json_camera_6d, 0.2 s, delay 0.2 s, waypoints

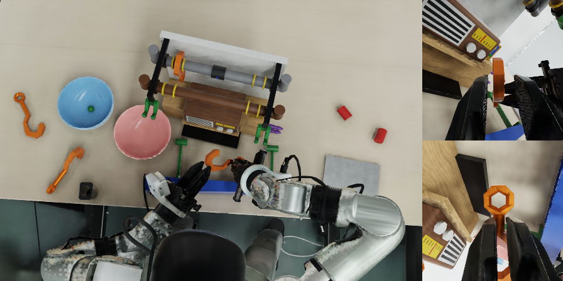R 52 51 869, -35 -27 90, -28 94 17, 9. L -17 58 834, 61 -79 9, 52 32 -79, 24. Camera 940, 0 -26 -97
{"right": {"position": [0.052, 0.051, 0.869], "rotation": [0.893, 0.193, 0.406, -0.283, 0.943, 0.174], "gripper": 0.009}, "left": {"position": [-0.017, 0.058, 0.834], "rotation": [-0.592, -0.533, -0.605, 0.524, 0.315, -0.791], "gripper": 0.024}}

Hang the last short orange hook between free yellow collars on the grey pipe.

{"right": {"position": [0.053, 0.051, 0.869], "rotation": [0.892, 0.198, 0.407, -0.288, 0.942, 0.172], "gripper": 0.000}, "left": {"position": [-0.012, 0.049, 0.835], "rotation": [-0.592, -0.532, -0.605, 0.528, 0.311, -0.790], "gripper": 0.024}}
